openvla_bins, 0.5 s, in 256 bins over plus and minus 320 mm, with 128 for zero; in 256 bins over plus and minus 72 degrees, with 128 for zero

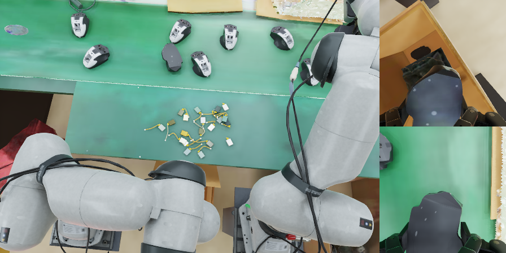R 623 -357 1059, 0 30 95, 16 -94 30, 72. L -41 347 1188, -7 21 97, -60 77 -21, 73. Camera 975, 0 -31 -95

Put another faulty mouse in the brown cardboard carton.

125 130 121 128 128 128 129 128 128 135 131 126 124 127
